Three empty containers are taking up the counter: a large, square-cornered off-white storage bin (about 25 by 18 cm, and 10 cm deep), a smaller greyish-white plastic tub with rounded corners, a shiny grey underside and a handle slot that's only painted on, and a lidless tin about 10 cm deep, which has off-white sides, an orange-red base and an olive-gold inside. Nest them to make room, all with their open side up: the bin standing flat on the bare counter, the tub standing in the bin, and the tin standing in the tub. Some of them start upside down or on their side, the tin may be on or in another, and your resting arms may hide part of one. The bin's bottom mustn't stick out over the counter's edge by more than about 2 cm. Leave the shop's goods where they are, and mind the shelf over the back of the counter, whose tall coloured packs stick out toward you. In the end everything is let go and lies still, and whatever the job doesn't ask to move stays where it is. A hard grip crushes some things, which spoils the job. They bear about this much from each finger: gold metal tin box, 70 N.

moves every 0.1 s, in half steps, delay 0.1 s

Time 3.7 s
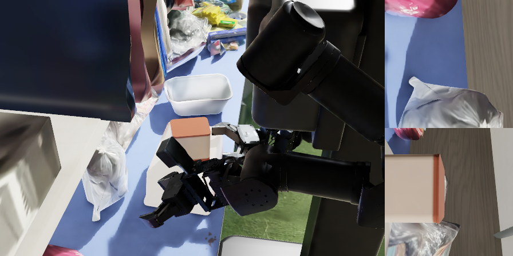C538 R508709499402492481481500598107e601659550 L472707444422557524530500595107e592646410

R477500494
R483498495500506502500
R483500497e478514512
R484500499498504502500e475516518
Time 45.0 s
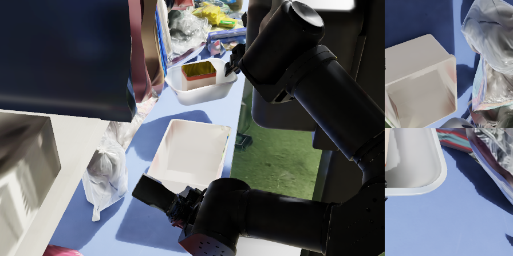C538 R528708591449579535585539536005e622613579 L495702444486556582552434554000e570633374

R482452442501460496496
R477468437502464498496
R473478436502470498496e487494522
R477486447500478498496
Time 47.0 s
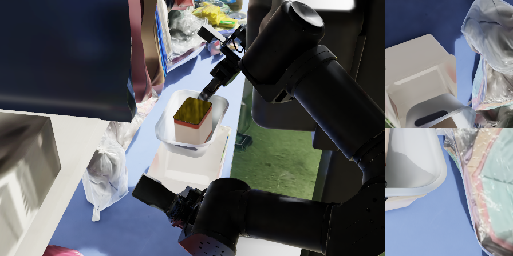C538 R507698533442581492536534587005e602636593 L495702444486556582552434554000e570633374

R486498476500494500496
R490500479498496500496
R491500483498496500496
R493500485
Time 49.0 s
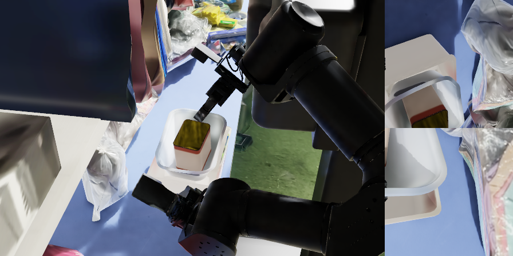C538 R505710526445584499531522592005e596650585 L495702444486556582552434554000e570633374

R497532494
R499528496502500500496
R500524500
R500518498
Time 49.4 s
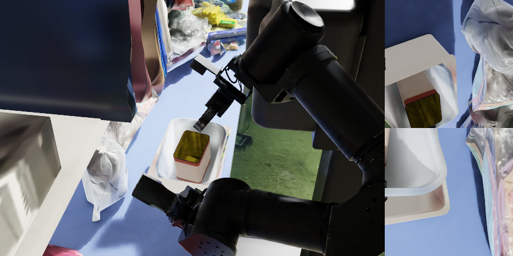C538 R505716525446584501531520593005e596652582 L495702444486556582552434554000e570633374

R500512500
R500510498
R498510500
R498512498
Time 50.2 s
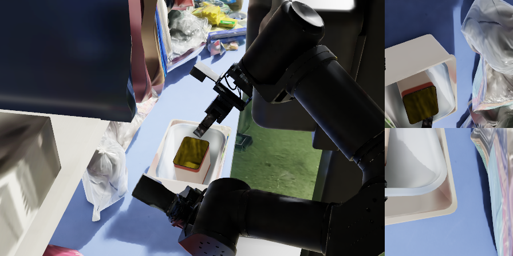C538 R504720525445584501531520593005e596653581 L495702444486556582552434554000e570633374

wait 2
R499500496498500500516 L500500500500500500540
R499500494496500501516 L500500500500500500540
R499492494494500501513 L500500500500500500540
R499486496492500501500 L500500500500500500540
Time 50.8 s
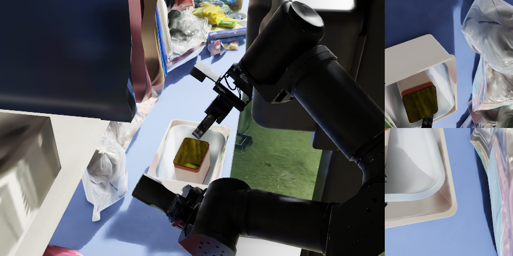C538 R504720524445583498531522592019e596652582 L495702444486556582552434554041e570633374

R500458500482500503500 L500500500500500500540
R503436504475500506500 L500500500500500500540
R503456508487500504500 L500500500500500500538
R514466524490500502500 L500500500500500500524
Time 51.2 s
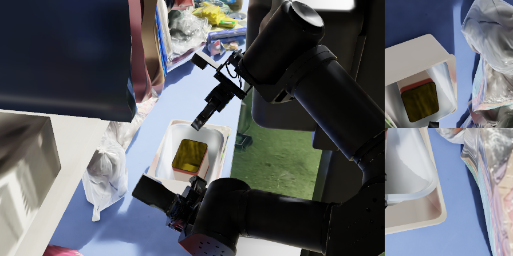C538 R504711524442581488530535589020e598646588 L495702444486556582552434554095e570633374

R518458536486500502500 L500500500500500500512
R519458541490500502500
R518478523
R516488524498498500500
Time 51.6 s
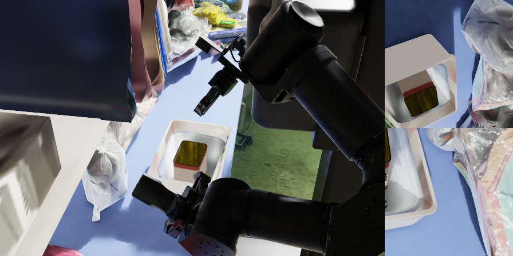C538 R506703530441579482530542585020e599635596 L495702444486556582552434554107e570633374

R513490528
R515492530498498498500
R514494522
R511496518e502470514
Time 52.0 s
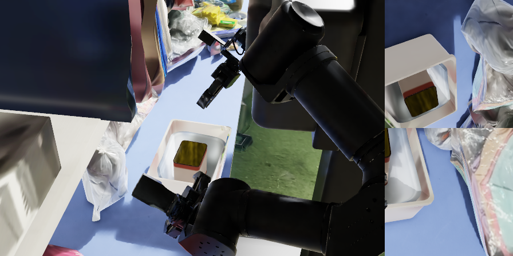C538 R508701535440578480529545584020e598627602 L495702444486556582552434554107e570633374

R509496515e503476508
R508496513498500500500
R508496511
R510498511
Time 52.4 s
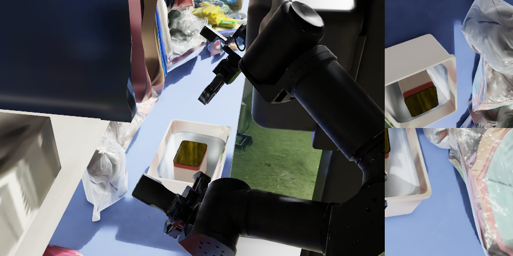C538 R509700538440577479529546584020e598623604 L495702444486556582552434554107e570633374

R506496511
R505498507
R504498501
hold
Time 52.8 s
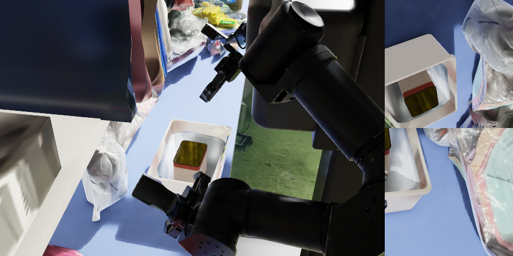C538 R510700539440577479529546584020e598620605 L495702444486556582552434554107e570633374

hold
hold
hold
hold
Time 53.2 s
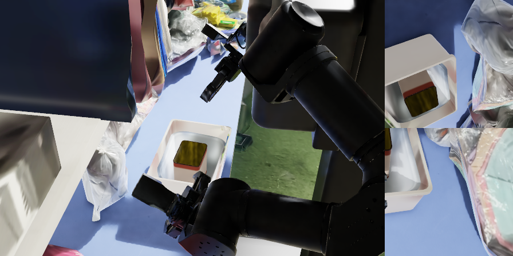C538 R510700539440577479529546584020e598620605 L495702444486556582552434554107e570633374

hold
hold
hold
hold
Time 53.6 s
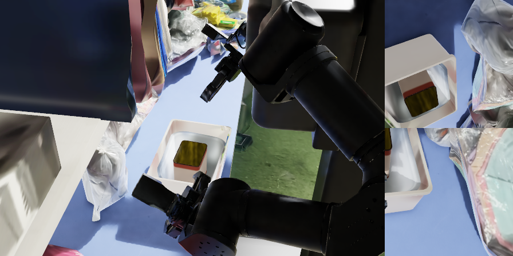C538 R510700539440577479529546584020e598620605 L495702444486556582552434554107e570633374

hold
hold
hold
hold
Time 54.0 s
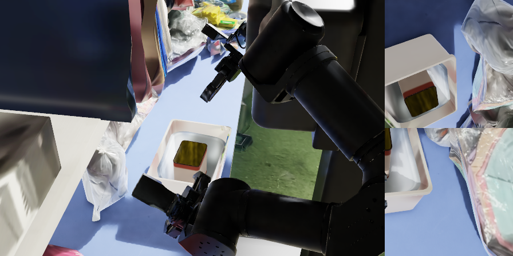C538 R510700539440577479529546584020e598620605 L495702444486556582552434554107e570633374

done
